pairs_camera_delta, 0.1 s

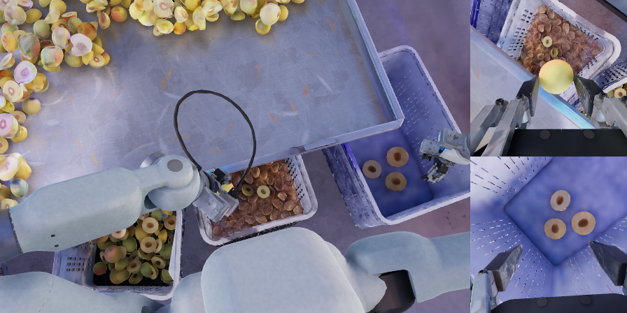R 585 30 1197, -13 25 96, 30 -91 28, 86. L -28 82 951, 28 12 95, -59 80 7, 44. Camera 1438, 0 -27 -96

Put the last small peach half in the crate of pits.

R: position x=-1 y=-9 z=-19 rotation rx=+0.7 ry=-0.9 rz=-0.7 grip=+1 | L: position x=+10 y=+31 z=+19 rotation rx=+0.1 ry=-0.2 rz=+1.8 grip=-3
